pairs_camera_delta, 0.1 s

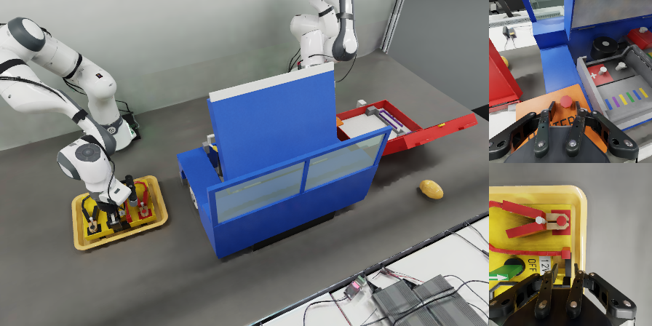R -455 218 1217, -2 72 70, 38 65 -66, 37. L 289 -168 1385, 9 98 19, -99 12 -12, 45. Camera 1077, 0 -70 -71

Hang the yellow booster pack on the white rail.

R: position x=+9 y=+6 z=+9 rotation rx=+1.4 ry=+2.1 rz=-0.7 grip=+1 | L: position x=+0 y=+0 z=-2 rotation rx=-0.1 ry=+0.2 rz=-0.1 grip=-1
